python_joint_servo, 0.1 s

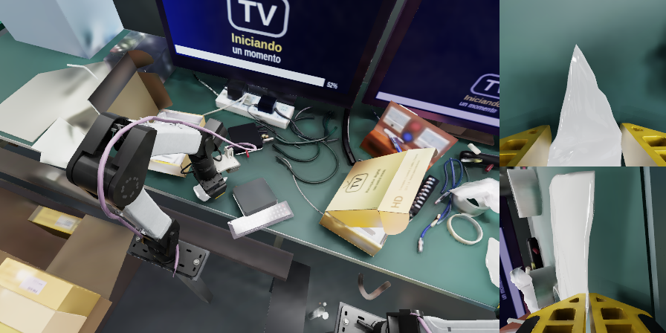R joints -79 107 27 34 -52 51, 189 -567 24, 86 -26 -44, -42 14 -90, 2. L joints -5 87 39 -39 2 29, 227 255 17, 5 -4 -100, -55 -83 1, 48. Camera -123 -3 750, 52 20 -83, 35 -94 0
right.servo_j([-1.376, 1.872, 0.466, 0.595, -0.909, 0.886])
right.gripper.move(0.002)
left.servo_j([-0.089, 1.514, 0.688, -0.687, 0.037, 0.499])
left.gripper.move(0.048)

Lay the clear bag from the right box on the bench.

right.servo_j([-1.371, 1.871, 0.462, 0.591, -0.886, 0.891])
right.gripper.move(0.020)
left.gripper.move(0.064)
